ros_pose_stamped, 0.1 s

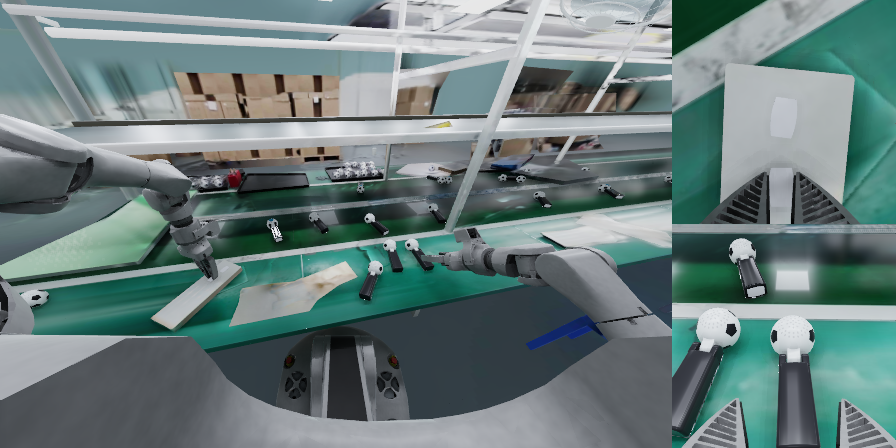R 316 -357 87, 75 17 -64, 22 -98 0, 70. L 260 501 42, 0 0 -100, -31 -95 1, 18. Base. Camera -234 23 600, 84 0 -55, 0 -100 0
right_pose: {position: {x: 0.3159, y: -0.3573, z: 0.0868}, orientation: {x: -0.901, y: -0.098, z: -0.420, w: 0.046}}
right_gripper: {position: 0.0704}
left_pose: {position: {x: 0.2603, y: 0.5009, z: 0.0421}, orientation: {x: 0.987, y: -0.159, z: -0.002, w: 0.002}}
left_gripper: {position: 0.0177}
base: {forward: 0.0000, left: 0.0000, turn_left: 0.000}

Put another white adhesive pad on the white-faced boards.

right_pose: {position: {x: 0.3164, y: -0.3571, z: 0.0809}, orientation: {x: -0.902, y: -0.098, z: -0.419, w: 0.047}}
right_gripper: {position: 0.0703}
left_pose: {position: {x: 0.2626, y: 0.5021, z: 0.0425}, orientation: {x: 0.987, y: -0.160, z: 0.000, w: -0.001}}
left_gripper: {position: 0.0315}
base: {forward: -0.0001, left: 0.0000, turn_left: 0.000}
